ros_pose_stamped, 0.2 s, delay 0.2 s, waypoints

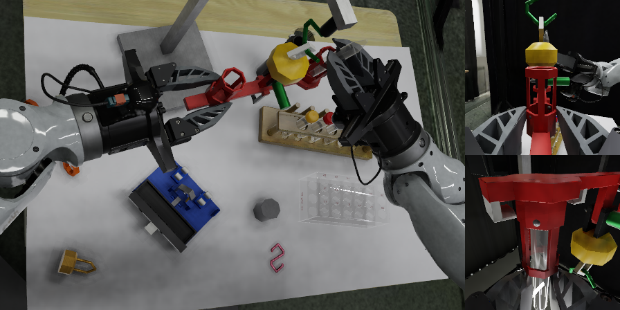R 418 -193 366, 62 71 34, -75 66 0, 14. L 380 -47 300, 26 -96 0, -96 -26 0, 29. Camera 149 203 924, 22 -38 -90, -10 -93 37
right_pose: {position: {x: 0.4181, y: -0.1926, z: 0.3661}, orientation: {x: -0.237, y: 0.523, z: 0.339, w: 0.745}}
right_gripper: {position: 0.0139}
left_pose: {position: {x: 0.3801, y: -0.0467, z: 0.3000}, orientation: {x: 0.563, y: -0.430, z: 0.561, w: 0.429}}
left_gripper: {position: 0.0290}

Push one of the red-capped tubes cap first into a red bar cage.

right_pose: {position: {x: 0.4187, y: -0.1931, z: 0.3603}, orientation: {x: -0.237, y: 0.523, z: 0.339, w: 0.745}}
right_gripper: {position: 0.0000}
left_pose: {position: {x: 0.3801, y: -0.0467, z: 0.3000}, orientation: {x: 0.563, y: -0.429, z: 0.561, w: 0.429}}
left_gripper: {position: 0.0005}
